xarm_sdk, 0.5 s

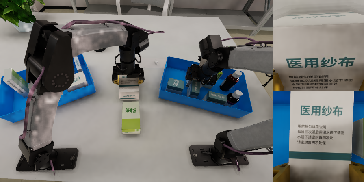R 318 -302 65, 41 -12 -90, -31 -95 -1, 61. L 308 23 63, -5 1 -100, 1 -100 -1, 84. Camera -82 -1 540, 58 -2 -82, -2 -100 1
right.set_servo_cartesian([317.8, -301.6, 65.1, -179.2, -25.2, -18.3])
right.set_gripper_position(553)
left.set_servo_cartesian([307.8, 22.8, 62.7, -179.2, 2.8, 0.9])
left.set_gripper_position(757)

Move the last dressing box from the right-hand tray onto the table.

right.set_servo_cartesian([296.5, -303.6, 111.8, -181.2, -20.9, -17.7])
right.set_gripper_position(182)
left.set_servo_cartesian([303.0, 46.6, 120.0, -177.8, 3.9, 2.0])
left.set_gripper_position(392)
